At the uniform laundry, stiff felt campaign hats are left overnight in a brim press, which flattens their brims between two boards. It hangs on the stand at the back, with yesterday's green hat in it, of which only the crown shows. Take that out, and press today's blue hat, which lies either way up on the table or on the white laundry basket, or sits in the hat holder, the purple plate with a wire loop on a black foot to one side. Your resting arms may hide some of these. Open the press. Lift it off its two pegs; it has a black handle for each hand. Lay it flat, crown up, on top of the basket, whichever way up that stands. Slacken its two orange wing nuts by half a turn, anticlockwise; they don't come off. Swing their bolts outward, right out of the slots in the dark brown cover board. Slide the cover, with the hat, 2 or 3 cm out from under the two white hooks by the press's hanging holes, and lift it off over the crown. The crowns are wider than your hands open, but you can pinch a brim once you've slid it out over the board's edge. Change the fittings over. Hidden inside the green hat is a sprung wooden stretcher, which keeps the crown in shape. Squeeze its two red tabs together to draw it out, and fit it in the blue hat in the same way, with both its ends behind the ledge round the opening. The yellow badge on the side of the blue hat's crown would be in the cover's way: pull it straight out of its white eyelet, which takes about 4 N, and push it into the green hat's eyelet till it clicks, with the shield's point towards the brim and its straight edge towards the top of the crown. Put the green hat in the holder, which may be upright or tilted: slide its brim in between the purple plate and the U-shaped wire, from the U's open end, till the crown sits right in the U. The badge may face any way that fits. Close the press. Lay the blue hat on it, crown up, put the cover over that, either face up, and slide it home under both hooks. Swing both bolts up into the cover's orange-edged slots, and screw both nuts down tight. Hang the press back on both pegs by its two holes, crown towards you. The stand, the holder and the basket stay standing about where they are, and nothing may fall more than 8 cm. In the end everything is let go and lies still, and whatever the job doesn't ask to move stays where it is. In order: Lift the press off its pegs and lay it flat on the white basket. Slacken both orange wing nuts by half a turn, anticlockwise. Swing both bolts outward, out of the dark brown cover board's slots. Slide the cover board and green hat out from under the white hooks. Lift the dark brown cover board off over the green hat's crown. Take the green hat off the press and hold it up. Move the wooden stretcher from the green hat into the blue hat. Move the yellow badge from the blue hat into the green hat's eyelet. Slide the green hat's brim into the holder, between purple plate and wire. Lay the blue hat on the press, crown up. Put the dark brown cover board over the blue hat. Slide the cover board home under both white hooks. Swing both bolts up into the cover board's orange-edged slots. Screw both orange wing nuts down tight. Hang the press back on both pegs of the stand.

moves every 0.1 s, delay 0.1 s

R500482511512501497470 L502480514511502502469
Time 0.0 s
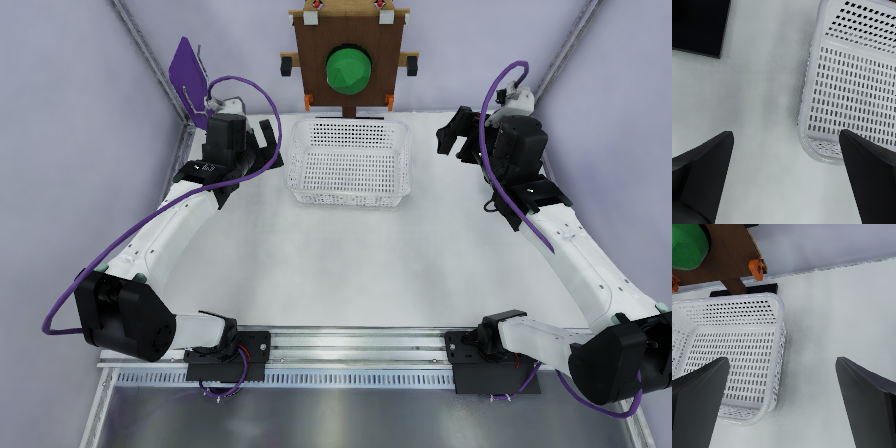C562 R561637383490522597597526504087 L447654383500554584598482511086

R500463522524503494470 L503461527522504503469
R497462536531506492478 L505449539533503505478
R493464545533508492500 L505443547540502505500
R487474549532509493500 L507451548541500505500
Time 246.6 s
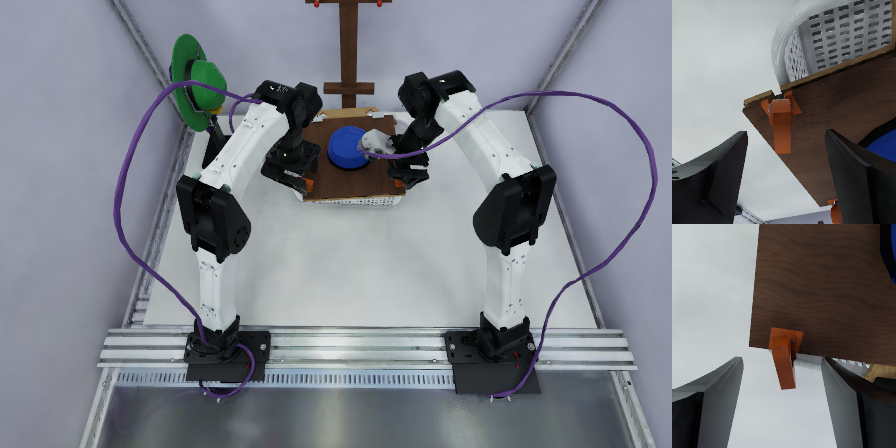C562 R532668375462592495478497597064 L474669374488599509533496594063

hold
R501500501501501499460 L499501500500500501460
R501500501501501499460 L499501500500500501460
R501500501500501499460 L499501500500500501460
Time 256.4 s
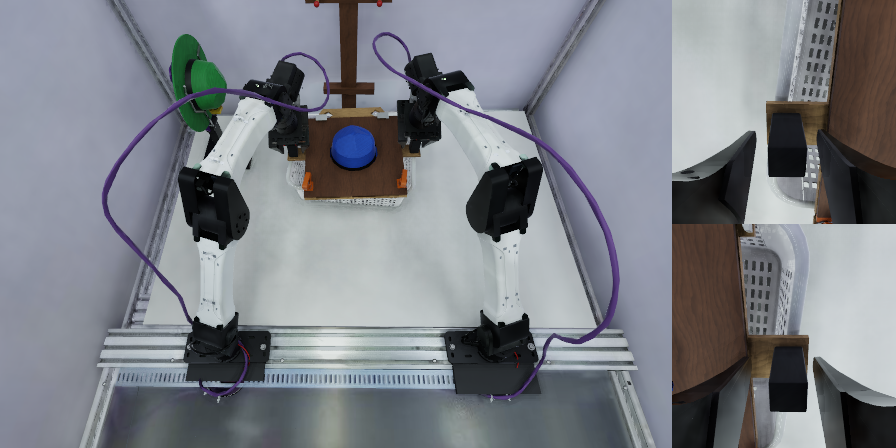C562 R544673407500588548600500501050 L463673405498588547600501503049

R503500498 L500502503
R503500498 L500502503
R503500498 L501502503
R502500498 L501502502
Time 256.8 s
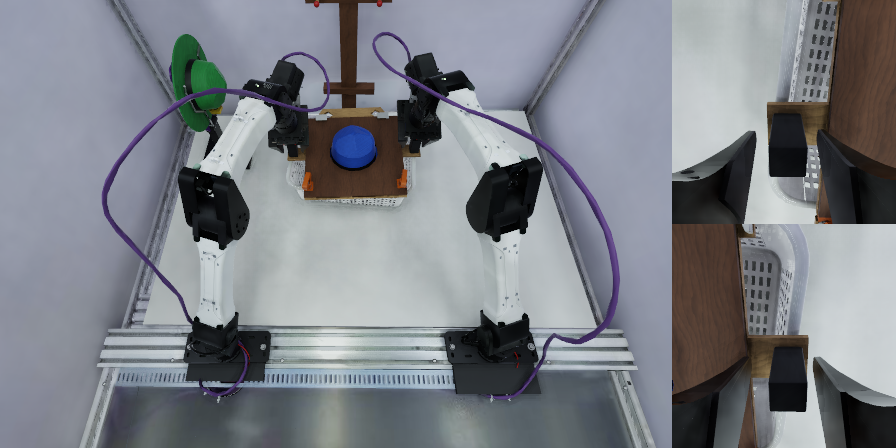C562 R544673408500588548600499501050 L463673405498588547600502502049

R502500498 L502502502
R501500498 L502502501
hold
hold
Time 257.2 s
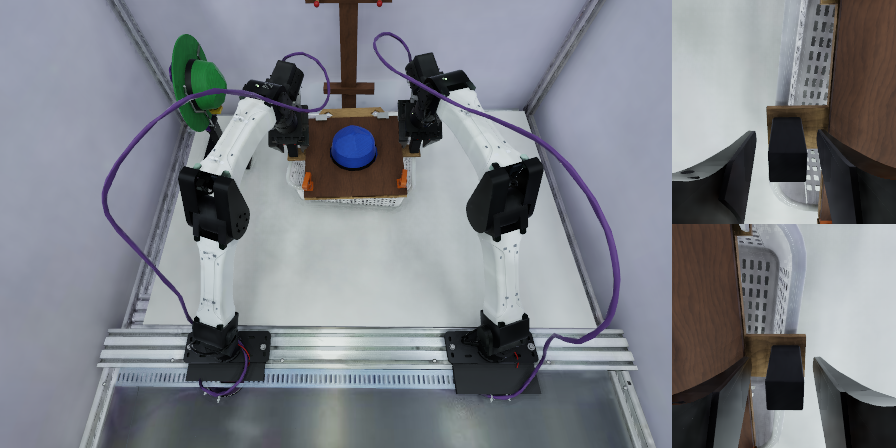C562 R545673407500588548600499501050 L463674406499588548600501501049

hold
R500500500500501500460 L500499499499499500460
R500500500500501500460 L500499499499499500460
R500500500500501500461 L499500499499499500461
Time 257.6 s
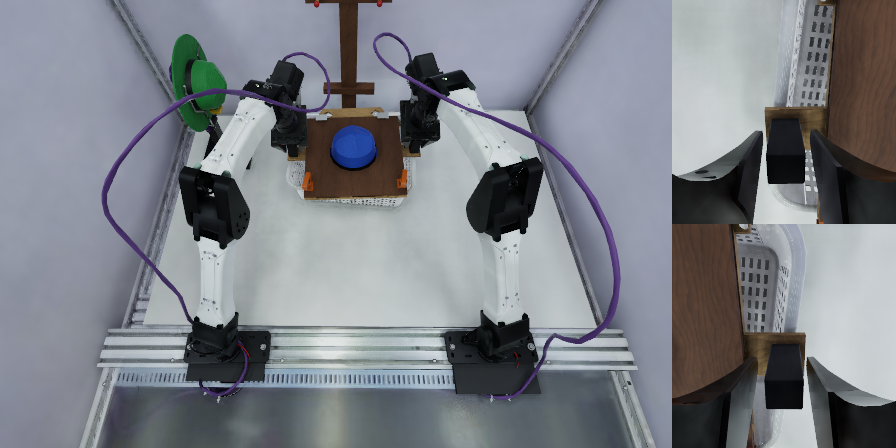C562 R545673407501588547600499501032 L463674406499588548600501500031

R498500500500500500478 L500500498499499500477
R498500500500500500477 L500500497499499501477
R498500500500500500477 L500500497499500501476
L500500497
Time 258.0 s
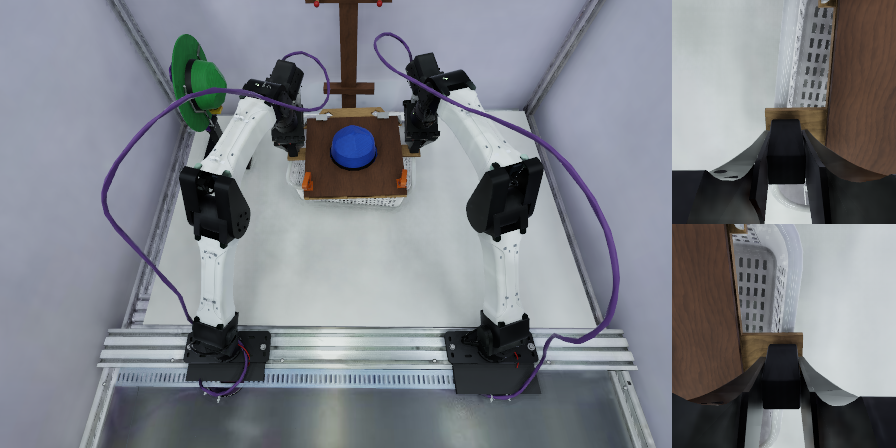C562 R545673407501588547600499500024 L463673407499588548600501501024

L499500498
L499500498
L499500498
L499500498
L499500498
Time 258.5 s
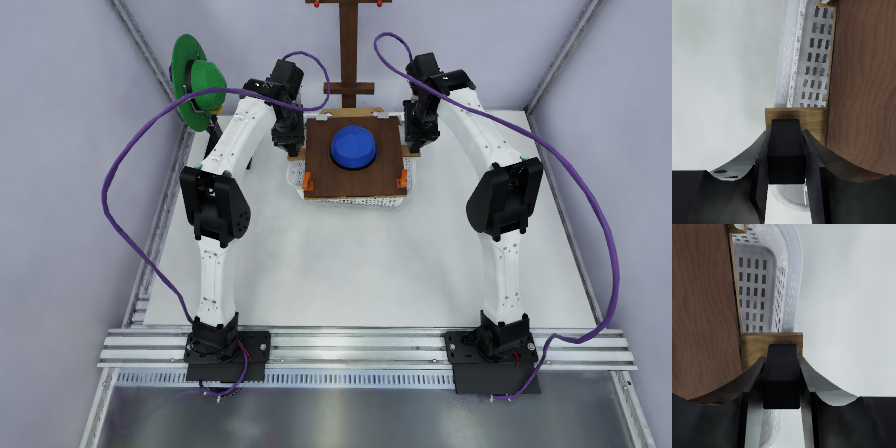C562 R545673407501588547600499500024 L463673407499588547600501501024

L498500498
L498500498
L498500498
L499500498
L499500498
L499500498
L498500498
L498500498
L498500498
L499500498
L499500498
L498500498
L498500499
L498500499
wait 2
R500488501504500500490 L500488500504500500490
R500477502509500500490 L500477501508500500490
R500467500512500500490 L499466499512500500490
R501457499515500500490 L498457497514500501490
R501451497516500500490 L499451497515501500490
R503446499517501500490 L501447502517501500490
R506450502516501499490 L503454505516502499490
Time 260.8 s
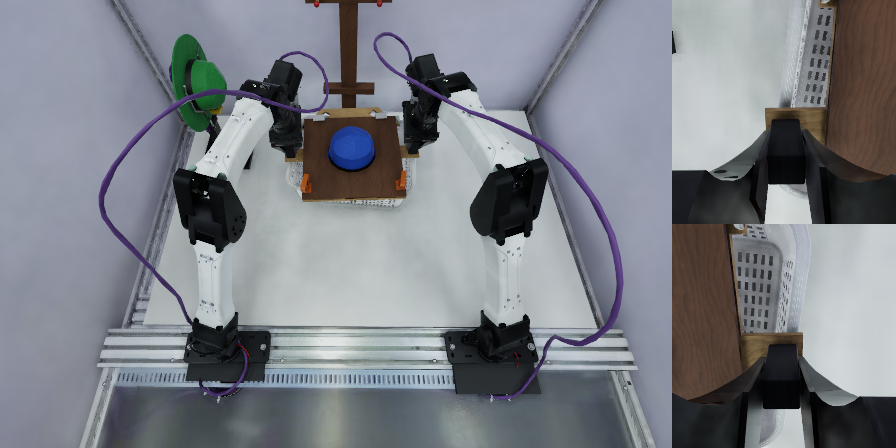C562 R544671405499587549600501501024 L462670404497587549600502502024

R506457503514502498490 L503462506514502498490
R507464503512502498490 L504470507512502498490
R508468504511502498490 L505475509511503498490
R508468504511502498490 L506475509511503498490
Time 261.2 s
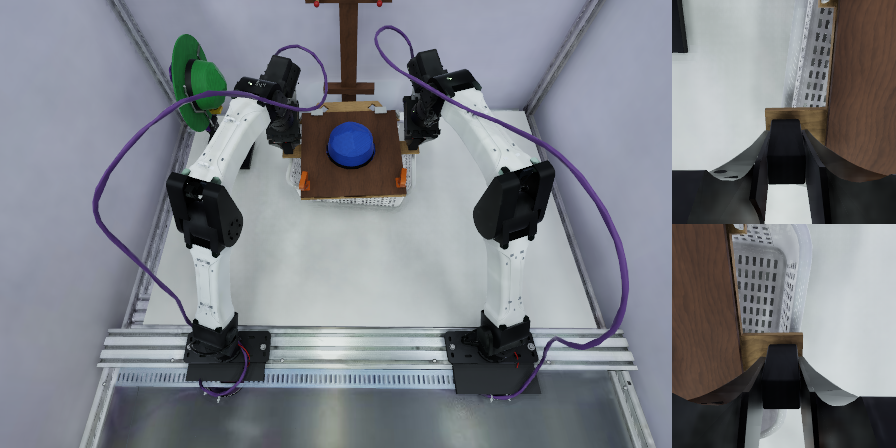C562 R543667405498585552600501502024 L462666403496585552600503503024

R508468504511502498490 L506475509511503498490
R508469504511502498490 L505475509511503498490
R507472504510502498490 L505477509510502498490
R505480504508502499490 L504484508507502499490
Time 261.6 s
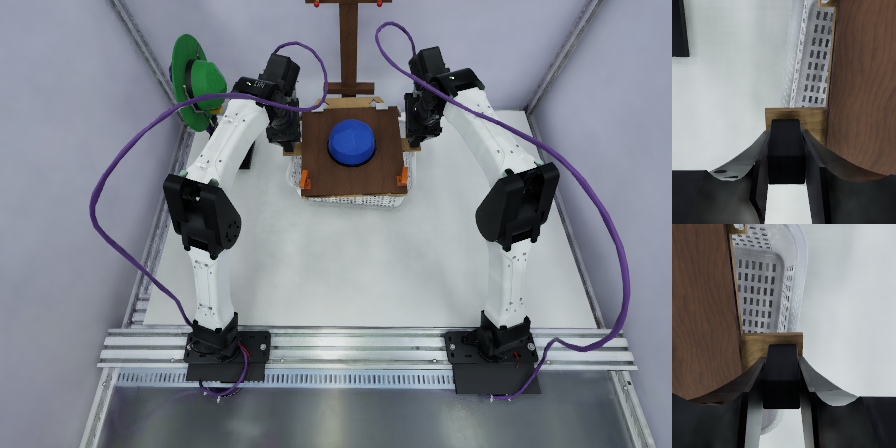C562 R544663405499583556600500501024 L462663403497583556600502502024

R503491504504501499490 L502493507504501499490
R500502503 L501502504
R498506502 L500506502
R498506501 L500506502
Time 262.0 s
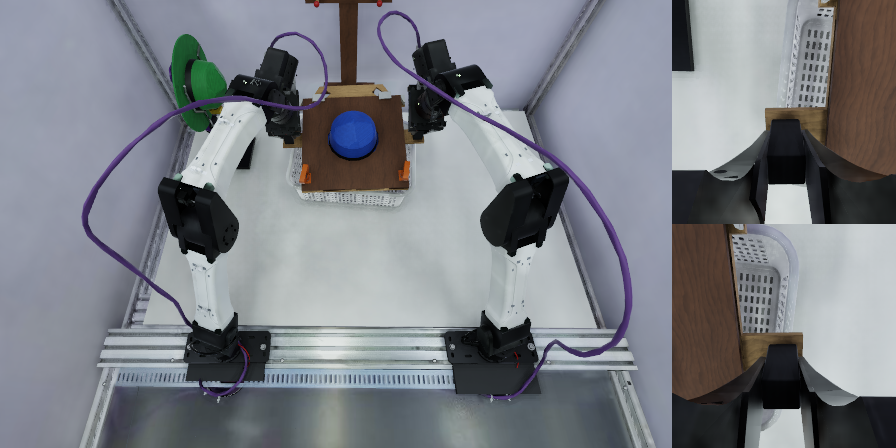C562 R545658405501579561600499500024 L463658405499579561600501501024

R499506501 L500506501
R499506501 L500506501
R499506501 L500506501
R498506501 L501506501
R499506501 L501506501
R499506501 L502506501
R499505501 L501505501
R499505501 L501505501
R499505501 L501505501
R499503501 L501503500
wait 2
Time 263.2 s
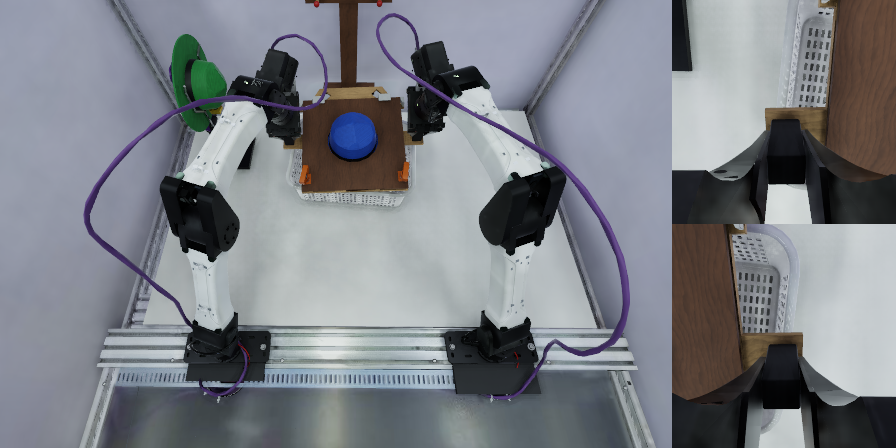C562 R545659406501580560600499500024 L463660405499580560600501501024

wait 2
R499483499509500500490 L500483500509500500490
R499467499519501501490 L501468500518501499490
R499455492525502501490 L499456495524501499490
R500437486530502501490 L499438490529502499490
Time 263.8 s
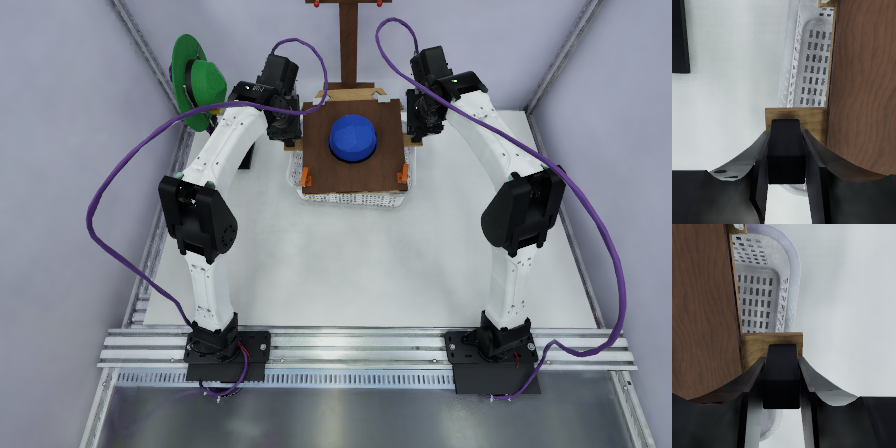C562 R545662405501578562600499500024 L463662405499579562600501501024

R501421488535502500490 L499423492534502498490
R501419491536502500490 L500421496535502498490
R501428496535502500490 L500430500534502498490
R502438498533502501490 L502440503532502498490
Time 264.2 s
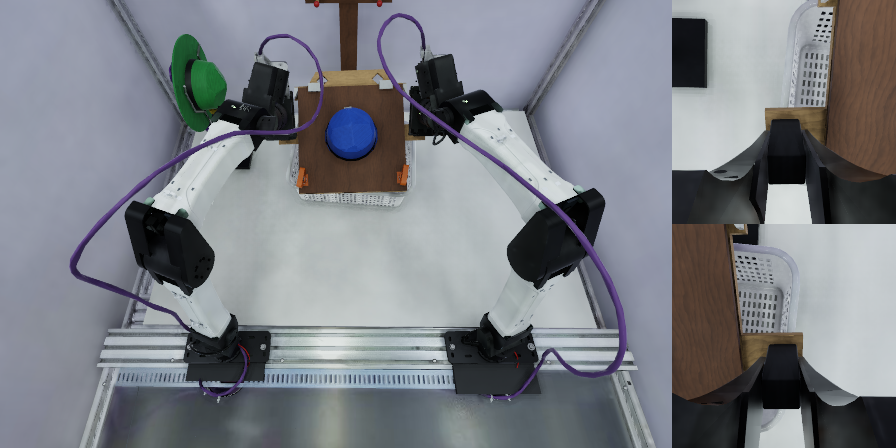C562 R544647400501561579600499499024 L462648400500561579600500500024

R502445502532502501490 L503446507531503498490
R502444505532502501490 L503446510531503498490
R502441509534502501490 L503443514532503497490
R502437511536502501490 L503439516534504497490
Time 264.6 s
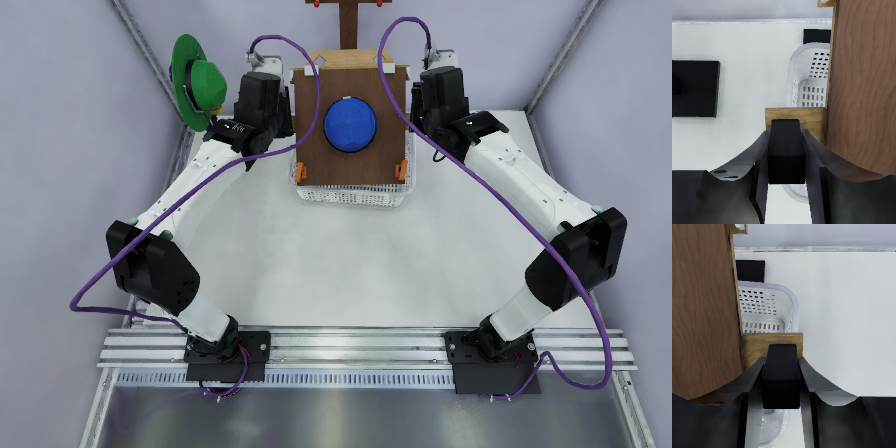C562 R543640400502543590600499498024 L461641401501543590600500499024

R502438513537502501490 L504440519535504497490
R501438515537502501490 L503441521535504497490
R501441518537501501490 L503443524535504496490
R501442519538501501490 L503444525536505496490
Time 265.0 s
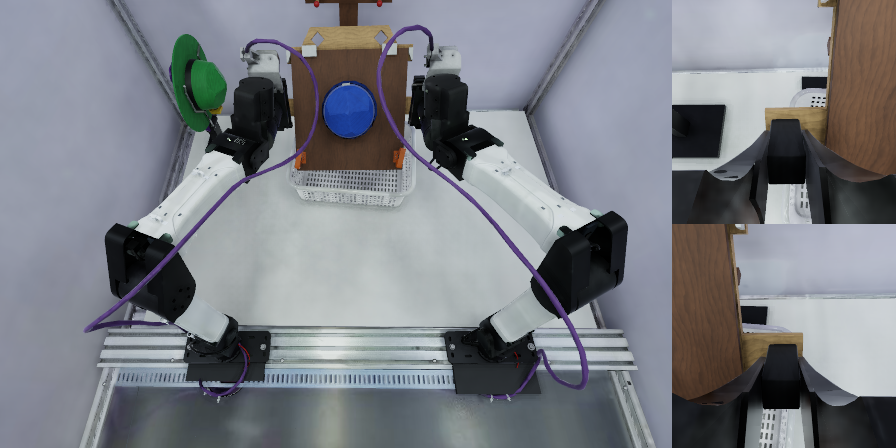C562 R543633405503521598600499497024 L461634406502522598600500498024

R501447522538501501490 L504449528535505496490
R501455525537501502490 L505457532535506497490
R499465527535501502490 L506466535533506497490
R500469526534500501490 L507471534533506497490
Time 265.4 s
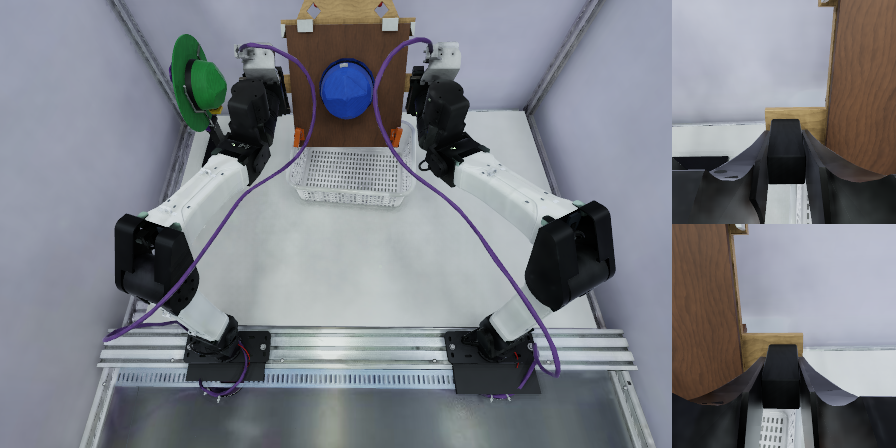C562 R541626412504494600600500496024 L460626415503496600600501497024

R500470525534500501490 L507471532533506496490
R501467523535499501490 L505468530534505496490
R501465523536499501490 L505465529534505497490
R501460524537499500490 L505460529535505497490
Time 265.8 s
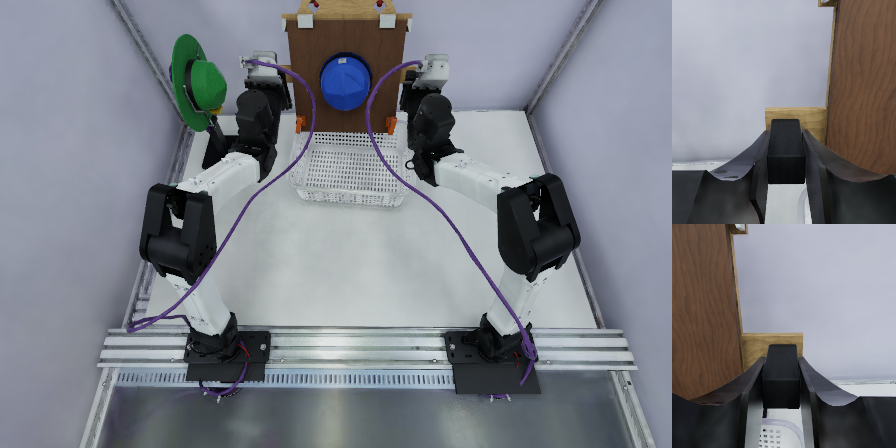C562 R541632423506477597600501494024 L459631428505479598600501495024

R500460521534498500490 L504461525533504496490
R500464515531498500490 L504465520529504496490
R501470506524498499490 L505472510522504496490
R500475502518498499490 L504478505517503497490
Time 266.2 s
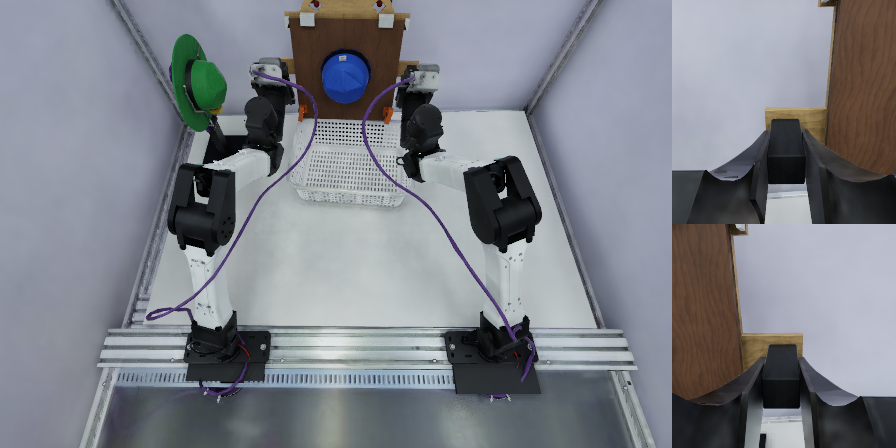C562 R541637434508461592600502493024 L459636439506464593600502494024

R499469496515497499490 L503473498514503497490
R499464493514497499490 L503468496514503497490
R499465493513497499490 L503469495512503497490
R499466493512497499490 L503469495512503497490
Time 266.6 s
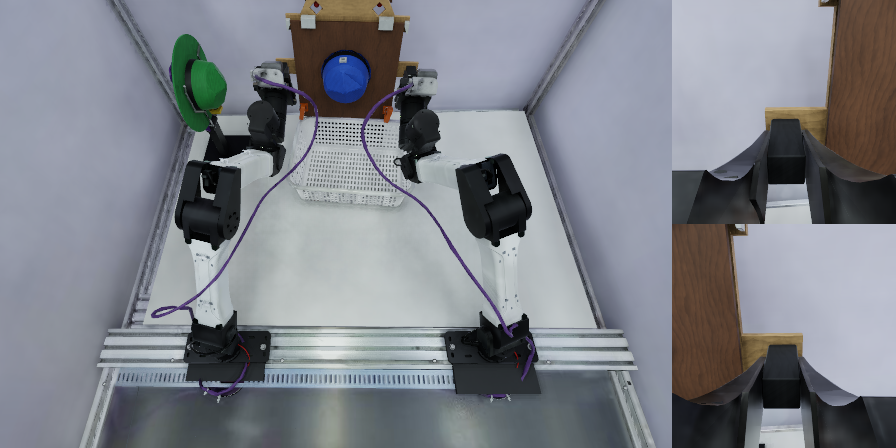C562 R541638436508457590600502492024 L460637441506461592600502494024

R499466493512497499490 L503469495512503497490
R498465493512497499490 L503469495512503497490
R499467493511497499490 L503471495511503497490
R498473494509497500490 L503476494509503497490
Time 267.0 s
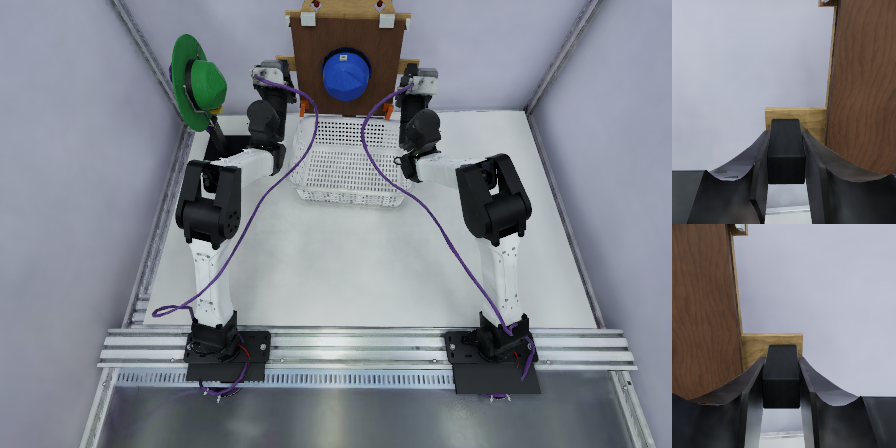C562 R542637436508455589600502492024 L460636441507459591600502494024

R498482495506497500490 L503484495506502498490
R498490497503497501490 L502491496504502498490
R498495498501497501490 L502495498
R498497499 L502497499
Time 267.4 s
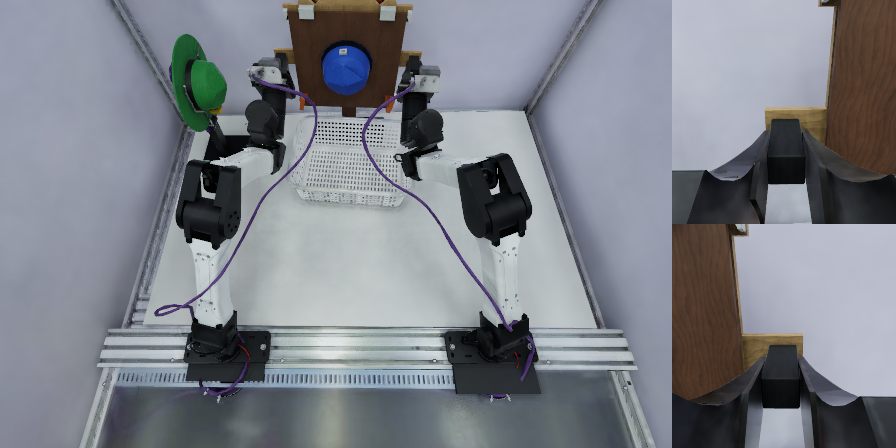C562 R542631434507448585600501493024 L460630440507452588600501493024

R498498500 L502498499
R498498500 L502498499
R498499500 L501498499
R498499500 L501498499
R498499500 L501498499
R498499500 L501499499
R498499500 L501498499
R498499500 L501499500
R498499499 L502499499
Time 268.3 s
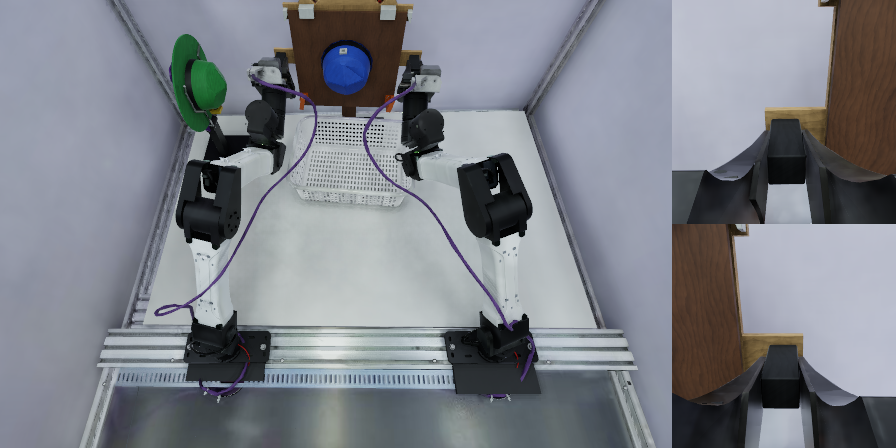C562 R542630434506448585600501493024 L460630440507452587600501493024

R498499499 L501499499
R498499499 L501499500
hold
R498500499
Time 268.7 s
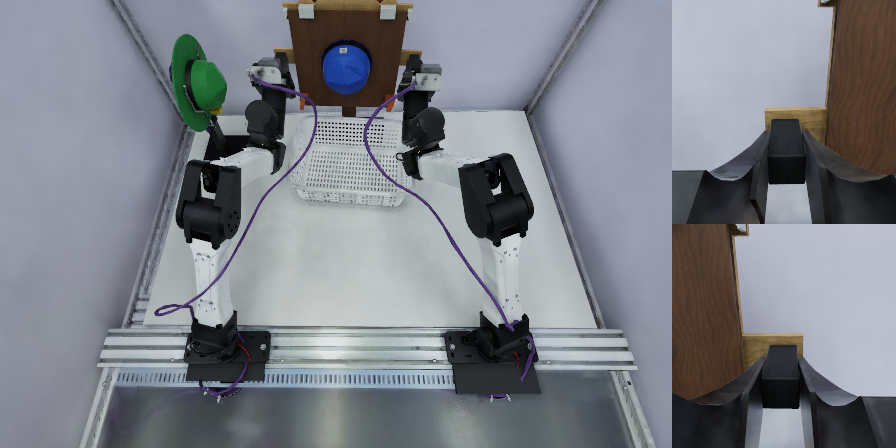C562 R542630435506448585600501494024 L460630440507452587600501493024

R498500499 L502499499
R499503500 L502502500
R499506501502499501490 L501506501502501499490
R500510502 L501510503
R500513503 L502514504
R500515503502500500490 L503516505
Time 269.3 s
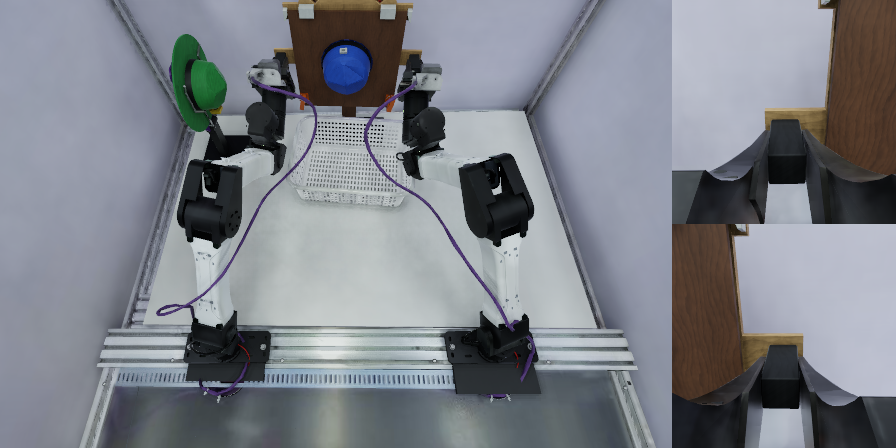C562 R542630435505448585600501494024 L460630440506450586600500492024

R500517504 L503517505
R500520505 L502519506
R500522505 L502520507497500501490
R500524506 L502522507496500501490
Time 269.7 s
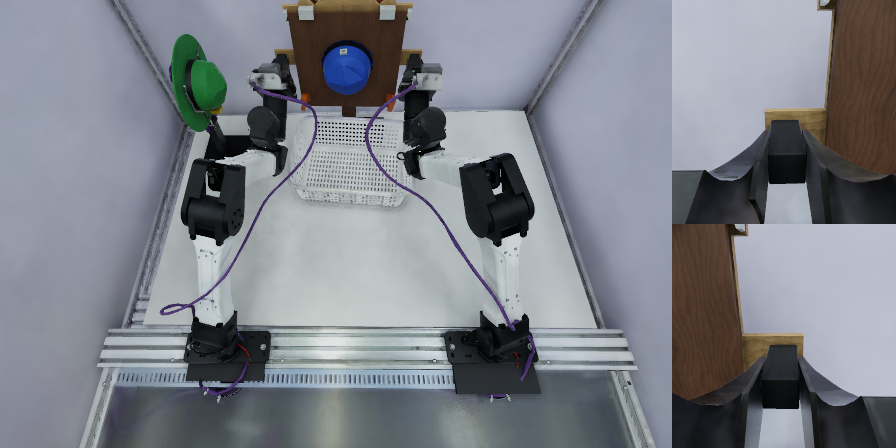C562 R542630435505448585600500495024 L460631440506447585600499492024

R500522505 L502520507495500501490
R499519505 L502517505495500502490
R499516504 L501514505496499502490
R499516503 L501513504496499502490
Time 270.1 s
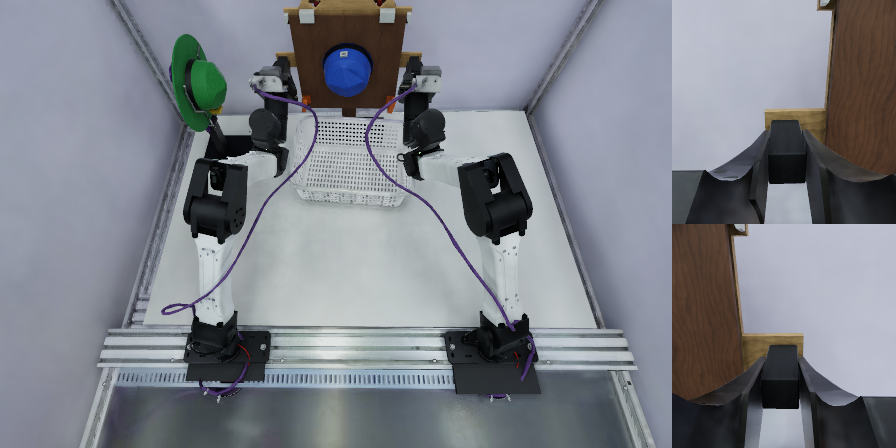C562 R542632436505449586600500495024 L460633441506447585600498492024

R499516503 L501513505496499502490
R499516503 L501513505496499502490
R499515503 L501513505495500501490
R499511503 L501510504496500501490
R500504501 L500506503496499500490
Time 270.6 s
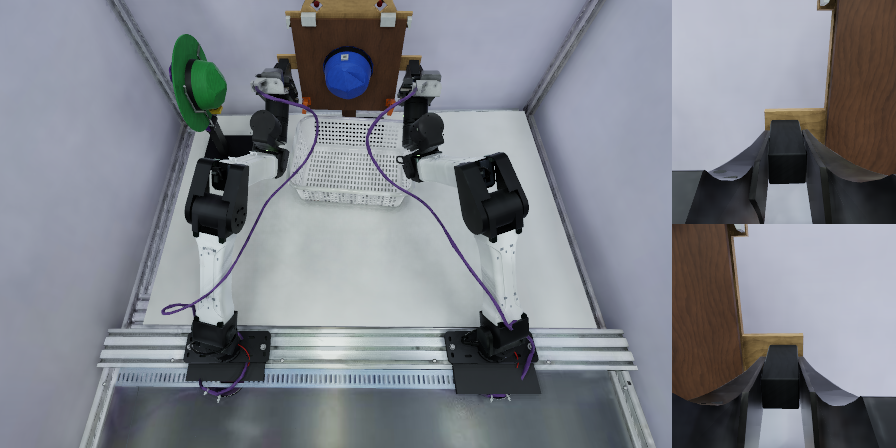C562 R543636436505448585600502495024 L461636441507448585600500492024

L499502501
R500496499
R500496499
R501496499
R500496499
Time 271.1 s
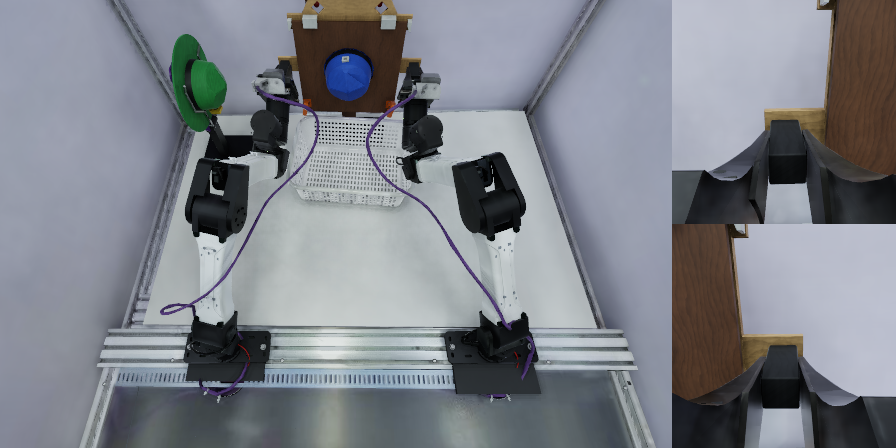C562 R543637437506448585600502494024 L461637442508450586600500491024

R500497499 L498498500
R500497499 L498497500
R500497499 L498497499
R500497499 L498496499
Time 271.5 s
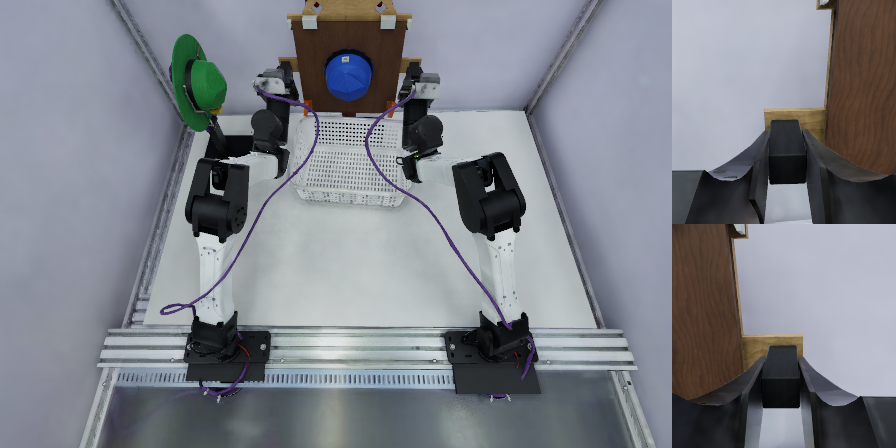C562 R543637437506447585600501494024 L461638442508451587600499491024

R500497499 L498495499
R500497499 L499495499
R500497499 L499495499
R500497499 L499495499
R500497499 L499495499
R500497499 L499495499
R500498499 L499495499
R499497501 L498494500
R498496503 L497493502502500501490
R497496506 L497493505
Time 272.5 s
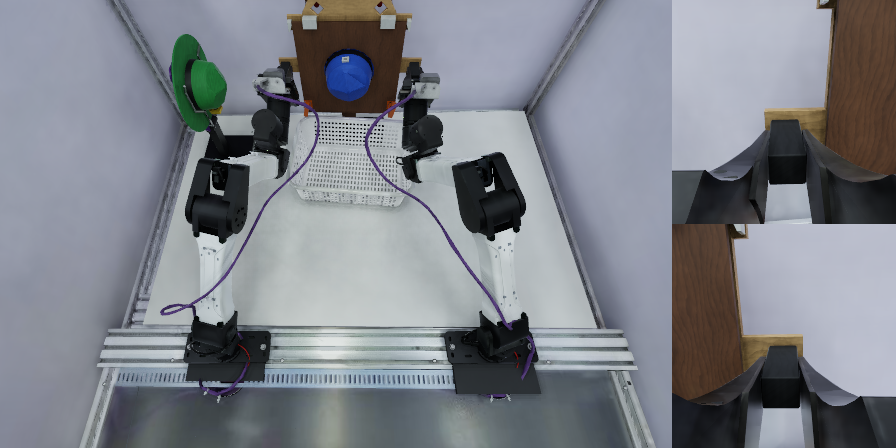C562 R543636437506447585600501493024 L461638442507451587600499492024

R497499508499499500490 L497496507500500501490
R497505511496499500490 L497503510497500501490
R498512513494499500490 L498510512494501501490
R498516516493499500490 L498515515494501501490
